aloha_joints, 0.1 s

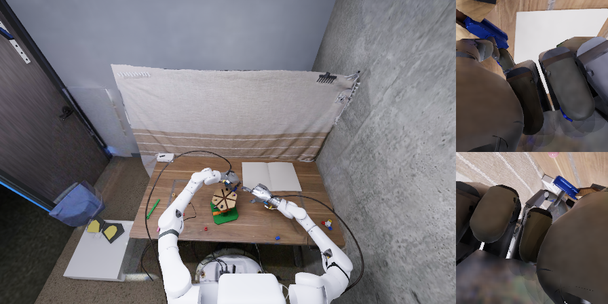R joints -32 -59 -37 -97 -48 25 -19, 579 -86 209, 33 58 -75, -65 -43 -62, 92, tips -25 -114 238, -28 -219 239, 4 -138 136, 28 -137 128, 36 -151 114. L joints -11 28 65 -63 33 -39 -32, 630 -1 199, 0 0 -100, 71 -70 0, 5, tips -48 160 216, -47 171 217, -24 140 124, -1 144 121, 16 150 113. Camera -42 73 1317, 67 -2 -74, -2 -100 1
[-0.187, 0.488, 1.127, -1.107, 0.574, -0.676, -0.554, 0.05, -0.048, 0.160, 0.216, -0.047, 0.171, 0.217, -0.024, 0.140, 0.124, -0.001, 0.144, 0.121, 0.016, 0.150, 0.113, -0.554, -1.033, -0.651, -1.698, -0.830, 0.437, -0.326, 0.98, -0.025, -0.114, 0.238, -0.028, -0.219, 0.239, 0.004, -0.138, 0.136, 0.028, -0.137, 0.128, 0.036, -0.151, 0.114]

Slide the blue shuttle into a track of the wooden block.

[-0.156, 0.541, 1.116, -1.204, 0.561, -0.627, -0.588, 0.00, -0.048, 0.160, 0.216, -0.047, 0.171, 0.216, -0.024, 0.140, 0.124, -0.001, 0.144, 0.121, 0.016, 0.150, 0.113, -0.554, -1.033, -0.651, -1.698, -0.830, 0.437, -0.326, 1.00, -0.025, -0.115, 0.238, -0.028, -0.219, 0.239, 0.004, -0.138, 0.136, 0.028, -0.137, 0.128, 0.036, -0.151, 0.114]
